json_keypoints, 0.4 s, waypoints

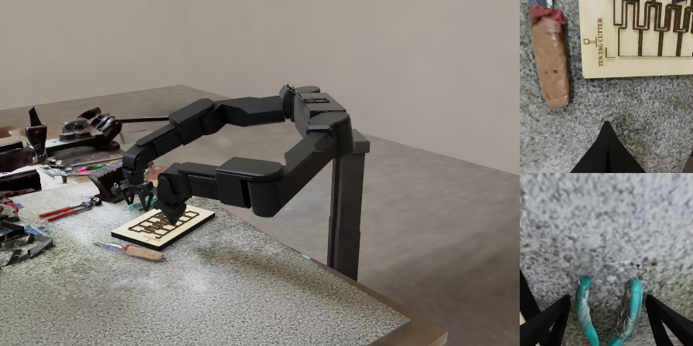R 717 -118 13, -1 0 -100, 75 -66 -1, 76. L 581 225 102, 6 -32 -94, -60 -77 23, 0. Base. Camera 497 1674 775, -11 -93 -34, -99 12 0
{"right": {"points": [717.3, -118.8, 133.0, 680.6, -87.1, 13.3, 752.7, -149.8, 12.8]}, "left": {"points": [573.6, 263.8, 215.4, 574.9, 217.1, 104.4, 586.9, 232.5, 99.9]}, "base": [0.0, 0.0, 0.000]}

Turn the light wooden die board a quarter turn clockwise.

{"right": {"points": [713.6, -119.0, 168.1, 677.3, -83.7, 48.3, 752.9, -149.7, 47.9]}, "left": {"points": [573.5, 263.6, 215.4, 574.9, 217.0, 104.4, 586.9, 232.4, 99.9]}, "base": [0.0, 0.0, 0.002]}
